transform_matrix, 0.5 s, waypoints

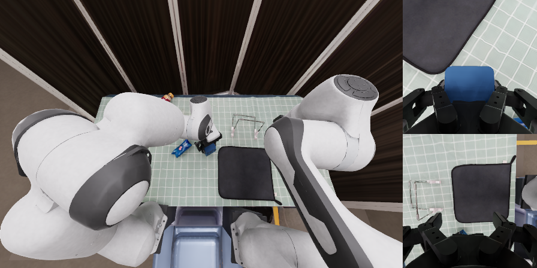R 336 -250 324, 3 -1 -100, -100 -1 -3, 85. L 370 -16 65, -31 -20 -93, -60 80 3, 60. Camera 121 4 858, 38 4 -92, 10 -99 1
right matrix: 0.010 -1.000 0.030 0.336 -1.000 -0.010 -0.009 -0.250 0.010 -0.030 -1.000 0.324; gripper: 0.085
left matrix: -0.736 -0.604 -0.307 0.370 -0.572 0.796 -0.196 -0.016 0.363 0.031 -0.931 0.065; gripper: 0.060

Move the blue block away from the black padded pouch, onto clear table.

left matrix: -0.751 -0.601 -0.274 0.295 -0.566 0.799 -0.204 0.029 0.341 0.002 -0.940 0.061; gripper: 0.020
